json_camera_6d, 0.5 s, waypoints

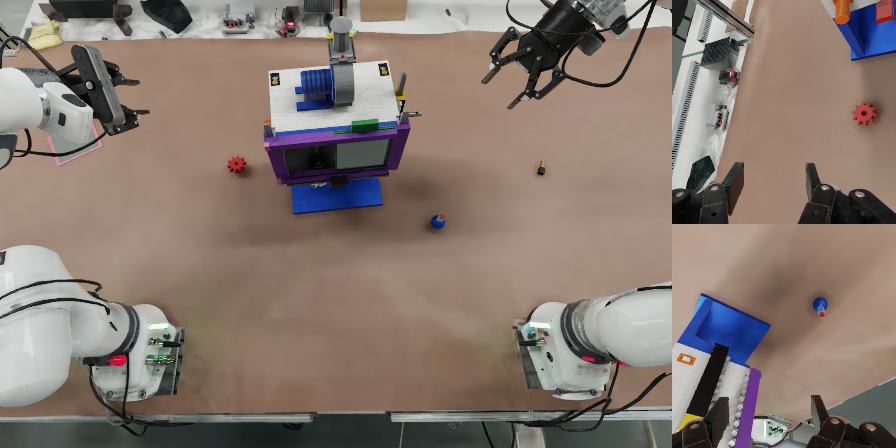R 331 -265 705, -50 58 65, 61 76 -22, 68. L -418 -264 732, 27 -32 91, 22 94 27, 53. Camera 935, -1 -35 -94
{"right": {"position": [0.331, -0.265, 0.705], "rotation": [0.619, -0.288, 0.731, 0.609, 0.763, -0.216], "gripper": 0.068}, "left": {"position": [-0.418, -0.264, 0.732], "rotation": [0.938, -0.126, -0.324, 0.218, 0.939, 0.266], "gripper": 0.053}}

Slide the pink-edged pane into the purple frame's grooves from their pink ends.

{"right": {"position": [0.375, -0.261, 0.722], "rotation": [0.323, -0.762, 0.562, 0.928, 0.372, -0.029], "gripper": 0.075}, "left": {"position": [-0.565, -0.276, 0.835], "rotation": [0.937, 0.296, -0.185, -0.269, 0.950, 0.156], "gripper": 0.052}}
